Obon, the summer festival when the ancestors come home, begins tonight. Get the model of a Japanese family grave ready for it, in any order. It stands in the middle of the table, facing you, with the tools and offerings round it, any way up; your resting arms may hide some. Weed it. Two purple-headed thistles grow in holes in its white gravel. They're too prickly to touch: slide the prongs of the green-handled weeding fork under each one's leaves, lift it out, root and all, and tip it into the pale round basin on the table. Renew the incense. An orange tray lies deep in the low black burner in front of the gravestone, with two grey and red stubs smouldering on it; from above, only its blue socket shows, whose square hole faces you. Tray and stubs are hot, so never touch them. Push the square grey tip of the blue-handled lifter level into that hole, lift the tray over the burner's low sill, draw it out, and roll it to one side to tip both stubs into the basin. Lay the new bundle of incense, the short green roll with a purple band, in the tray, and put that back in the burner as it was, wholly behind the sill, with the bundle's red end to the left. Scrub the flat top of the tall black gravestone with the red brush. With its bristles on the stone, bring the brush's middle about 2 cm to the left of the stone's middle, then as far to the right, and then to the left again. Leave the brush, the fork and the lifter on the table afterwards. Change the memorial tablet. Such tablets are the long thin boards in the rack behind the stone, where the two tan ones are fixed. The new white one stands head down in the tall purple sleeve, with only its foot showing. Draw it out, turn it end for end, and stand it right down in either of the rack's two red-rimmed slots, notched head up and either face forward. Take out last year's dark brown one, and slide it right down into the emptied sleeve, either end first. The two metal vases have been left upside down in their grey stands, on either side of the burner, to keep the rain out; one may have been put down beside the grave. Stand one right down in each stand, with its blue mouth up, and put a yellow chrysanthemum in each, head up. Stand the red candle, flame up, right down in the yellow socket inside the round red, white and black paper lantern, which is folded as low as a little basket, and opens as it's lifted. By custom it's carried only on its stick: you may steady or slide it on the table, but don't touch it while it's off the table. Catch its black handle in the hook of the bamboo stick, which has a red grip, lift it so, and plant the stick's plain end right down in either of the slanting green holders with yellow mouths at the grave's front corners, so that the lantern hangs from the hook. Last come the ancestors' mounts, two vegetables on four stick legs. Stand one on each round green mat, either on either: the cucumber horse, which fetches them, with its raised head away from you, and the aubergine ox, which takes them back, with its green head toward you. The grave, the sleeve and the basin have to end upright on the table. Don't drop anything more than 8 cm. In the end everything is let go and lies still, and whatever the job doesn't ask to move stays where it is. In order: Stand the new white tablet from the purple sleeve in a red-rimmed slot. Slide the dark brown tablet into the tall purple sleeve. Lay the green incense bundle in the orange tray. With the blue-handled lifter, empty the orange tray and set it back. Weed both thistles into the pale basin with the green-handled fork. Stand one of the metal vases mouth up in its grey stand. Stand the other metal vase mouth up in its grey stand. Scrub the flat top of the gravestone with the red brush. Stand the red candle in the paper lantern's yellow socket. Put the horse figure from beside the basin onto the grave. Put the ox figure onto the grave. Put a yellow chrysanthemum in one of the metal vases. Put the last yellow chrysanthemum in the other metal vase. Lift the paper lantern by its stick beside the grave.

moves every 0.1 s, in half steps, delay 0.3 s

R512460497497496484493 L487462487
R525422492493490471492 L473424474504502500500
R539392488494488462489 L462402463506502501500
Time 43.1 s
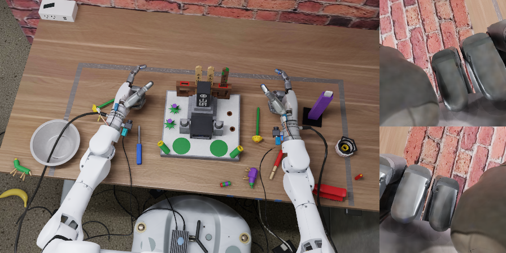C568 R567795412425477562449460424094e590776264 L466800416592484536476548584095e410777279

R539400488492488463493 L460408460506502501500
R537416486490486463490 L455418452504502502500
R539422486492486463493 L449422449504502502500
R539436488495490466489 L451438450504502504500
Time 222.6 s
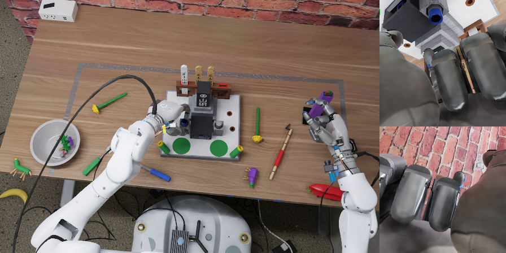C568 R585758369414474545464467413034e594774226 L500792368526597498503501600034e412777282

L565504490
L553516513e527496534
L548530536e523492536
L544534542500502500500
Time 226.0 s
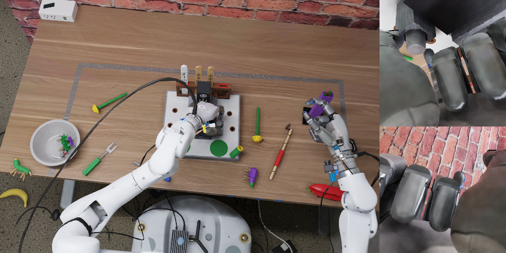C568 R585758369414474545464467413034e594774226 L525813380526597498507500600026e427777293

L498500500498500500492
L498500500498500500495
L498500500500500500495
L498492500500500500505
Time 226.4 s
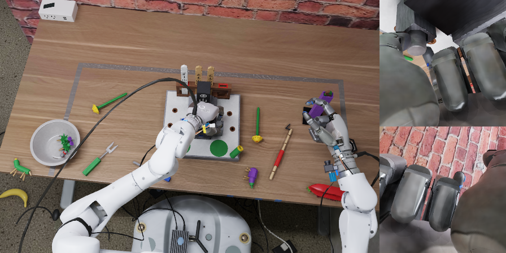C568 R585758369414474545464467413034e594774226 L525813380526596498507500600019e427777293

L498482502
L498466502
L498458502
L500450502
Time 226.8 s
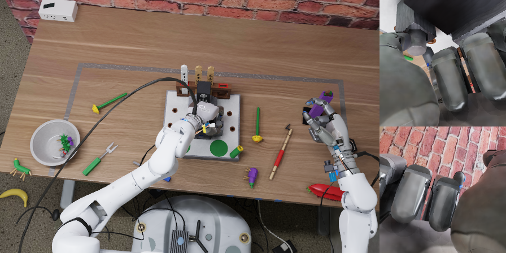C568 R585758369414474545464467413034e594774226 L525812380526597498507500600019e427777294

L498446502
L500442504
L500442504
L500462504
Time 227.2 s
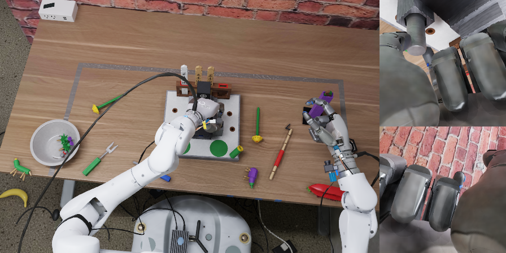C568 R585758369414474545464467413034e594774226 L525804379526597497507501600019e427776296

L500482504
L498496502
L498496500
hold
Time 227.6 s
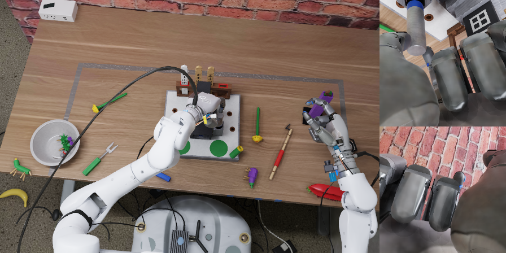C568 R585758369414474545464467413034e593774226 L525797380526597498507500600019e427774298

L498496502
L498498502
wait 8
R470496501504496496500 L495494488499500490500
R440494504507490491500 L490490479500500478500
R420488504509486491500 L483492473500500474500
R420486504509488493500 L481496472500500474500
R420488504509488493500 L481496474500500474500
R420490506509488493500 L481496474500500474500
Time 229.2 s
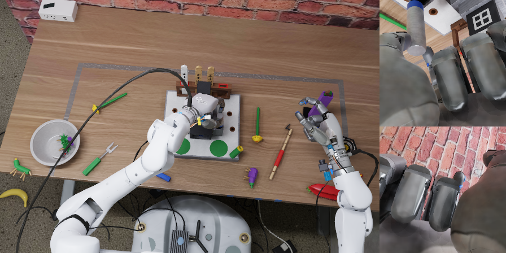C568 R577758369411477540467472410034e593775227 L524795377538593498507499600019e423776292

R422490505507490493500 L482496476500500476500
R422488503507490493500 L482496478498500476500
R420488504509490493500 L484498479498500474500
R420490504509490493500 L482498484498500474500
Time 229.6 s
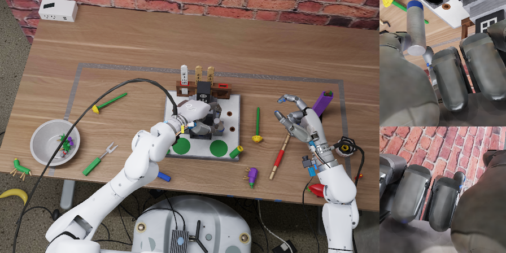C568 R562757370408480532472478407034e592776230 L521793372554584498508498600019e417780280

R420490504507488493500 L483500486498502474500
R422490503507488493500 L483500488498502476500
R422490503509488493500 L483500490496502476500
R422492503511488493500 L485500489494502474500
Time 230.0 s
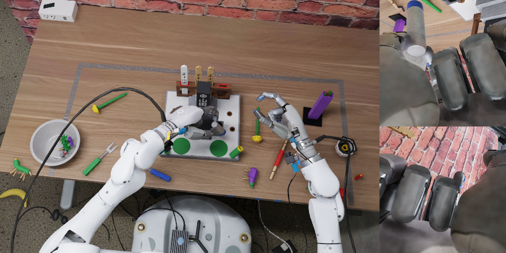C568 R547757371405484525478484404034e590778234 L519790368569572496509497600019e414781270

R422492505511488493500 L485498493494502474500
R454494504506492495500 L483496494491502471500
R482494504e507498511 L481492494491504465500
L478492498487506465500
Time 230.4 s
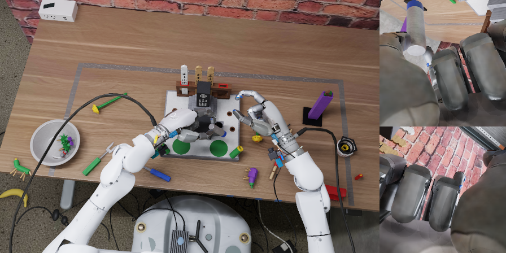C568 R530756371402488516485492401034e589779239 L517788366582556491511499599019e413782264

L476494502485506465500
L476490506483506467500
L478486506481506468500
L479480508479506468500
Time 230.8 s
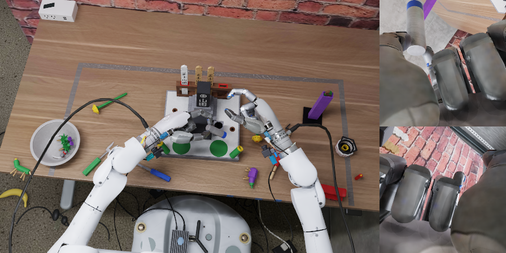C568 R529755371402488515486492401034e589779241 L513786365593532482517506598019e415783262

L479480508479506470500
L477478510477506472500e501500512
L477476510473506472500e499498512
L477476510471508475500
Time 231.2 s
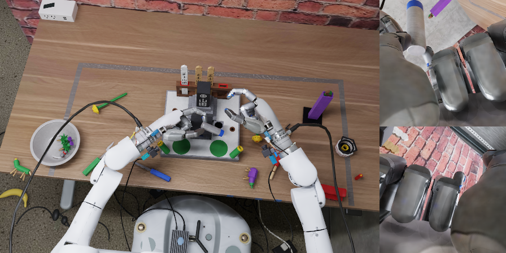C568 R529755372402488515486492401034e590779241 L509781366596507475524516596019e416783263

L479476508472508477500
L477470510470506479500
L477470510468504479500
L476466506468504479500
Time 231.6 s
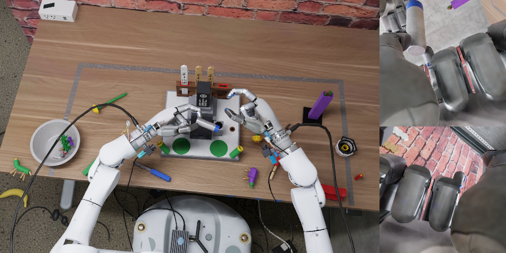C568 R529755372402488515486492401034e590779241 L505776368595487471532528591019e417783264

L476470506468504479500
L480468504468504481500
L482470506466504483500
L484470505466504483500
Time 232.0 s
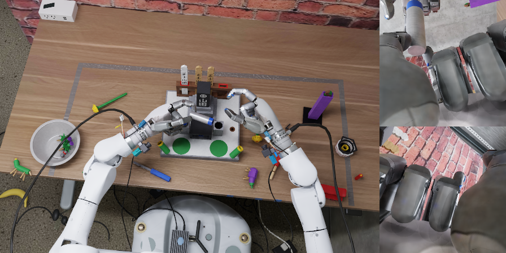C568 R529755372402488515486492401035e590779241 L501770370590465473540543581019e416783264

L486472505466502485500
L492476503466500485500
L496476502464500485500
L504482504464502485500
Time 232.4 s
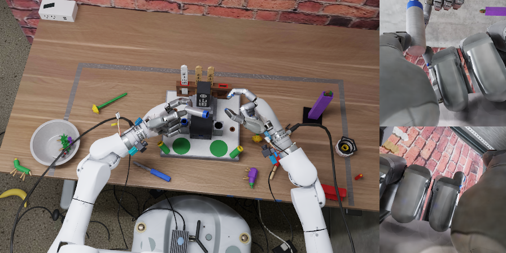C568 R529755372402488515486492401035e590779241 L498764371584449482548556567019e415783262

L508484503464502485500
L520492504464500485500
L527498506467498487500
L520502502479500492500
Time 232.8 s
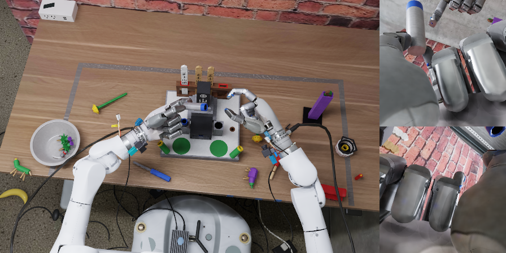C568 R529755372402488515486492401035e590779241 L499760372577436498556567549019e418784260

L516502500487500495500e512504499
L514504503487498495500
L520504500487500495500
L520506498490500497500
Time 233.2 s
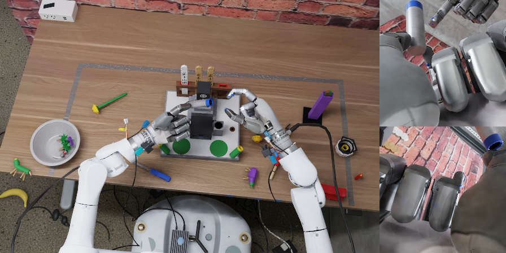C568 R529755372402488515486492401035e590779241 L502760373574433508559570540019e423786260

L518506500490500497500
L518504500489500495500
L516504498491502495500
L510502499
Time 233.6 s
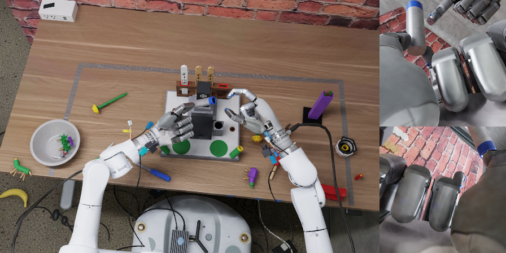C568 R529755372402488515486492401035e590779241 L505761374572432514561571535019e426786259

L504502500
hold
hold
hold
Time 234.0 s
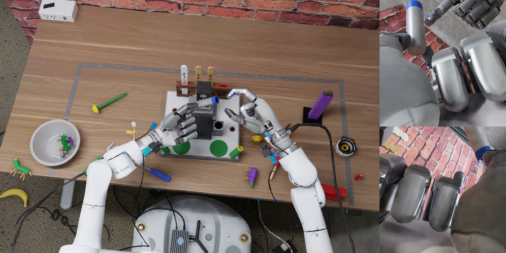C568 R529755372402488515486492401035e589779241 L507762373571431515563571532019e427787259

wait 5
R486494501
R474490502502502498500
R474490500
R478490500
R480492502
R478490500
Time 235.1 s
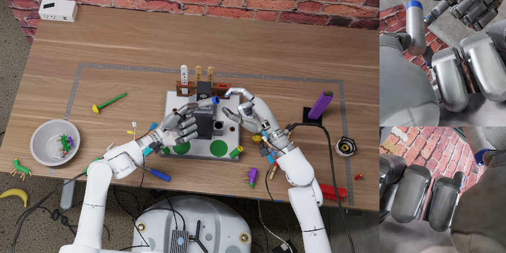C568 R526754372402489516485493401035e589780242 L507762373571431515563571532019e428787259

R484492500
R486494501
R486496501
R486494501
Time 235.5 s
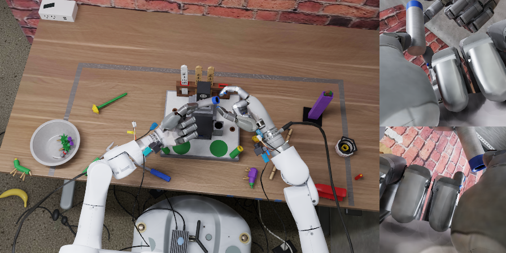C568 R523753372402489516485493401035e588780243 L507762373571431515563571532019e428787259

R486494499
R486496501
R490498499502500500495
R496498500502500500495
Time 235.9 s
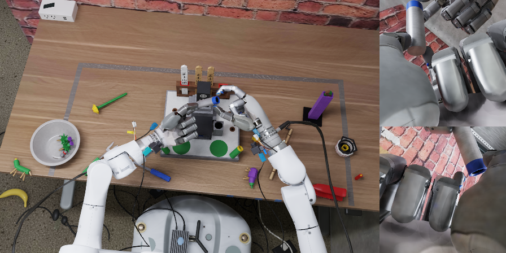C568 R521753373402489516485493401035e587780243 L507762373571431515563571532019e428787259

R500498500500500500489
R500500500500500500489
R500500500500500500489
R500498500500500500490
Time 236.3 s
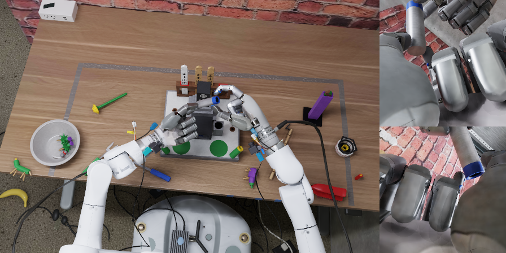C568 R520753373402489515485494401026e587781244 L507762373571431515563571532019e428787259

R500498500500500500492
R500498500500500500495
R500500500500500500495
R500500500500500500505
